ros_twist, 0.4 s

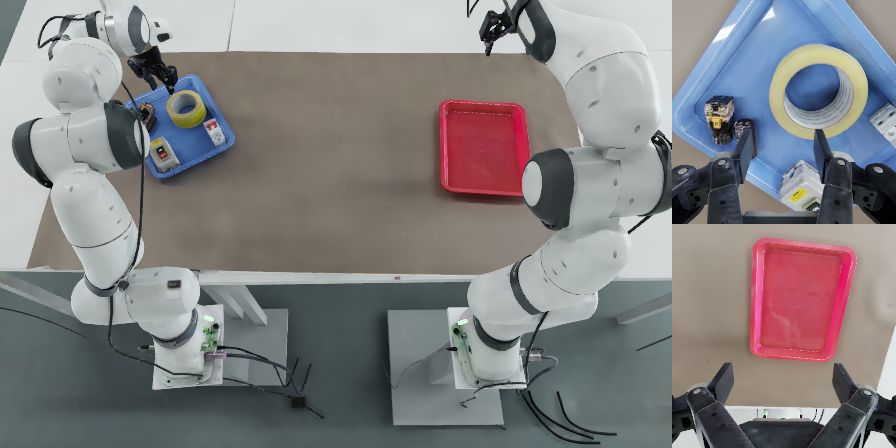R 544 -403 373, -7 -1 -100, 3 -100 1, 89. L 659 514 129, -3 2 -100, -28 -96 -1, 53. Camera -248 -22 1151, 41 2 -91, 1 -100 -1

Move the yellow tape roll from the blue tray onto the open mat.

right_twist: {linear: {x: 0.000, y: 0.000, z: 0.000}, angular: {x: 0.00, y: 0.00, z: 0.00}}
right_gripper: {position: 0.089}
left_twist: {linear: {x: 0.006, y: 0.002, z: -0.044}, angular: {x: 0.00, y: -0.01, z: -0.09}}
left_gripper: {position: 0.053}
